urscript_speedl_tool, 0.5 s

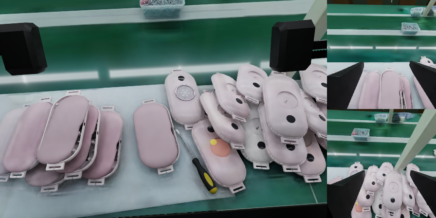R 228 260 284, -5 64 76, 100 -2 9, 86. L -256 257 268, -4 63 78, 100 -2 7, 86. Camera 536, -1 85 52, 100 1 0

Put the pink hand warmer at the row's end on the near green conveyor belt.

speedl(in_tool([-0.134, -0.179, -0.002, 0.09, -0.21, -0.12]), a=5) # right
rq_move(0) # right
speedl(in_tool([0.000, 0.000, 0.000, 0.00, 0.00, 0.00]), a=5) # left
rq_move(0) # left
